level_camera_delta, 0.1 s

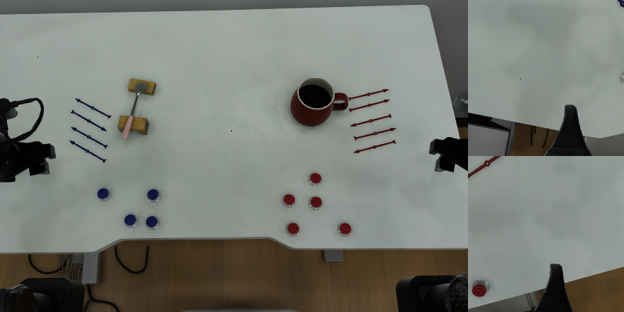R 380 691 235, 2 100 8, 96 0 -28, 51. L -362 693 234, -2 100 10, 97 0 23, 51. Camera 855, -1 94 35, 100 1 0

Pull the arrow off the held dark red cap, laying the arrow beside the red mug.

R500500500500500500501 L500500500500500500501
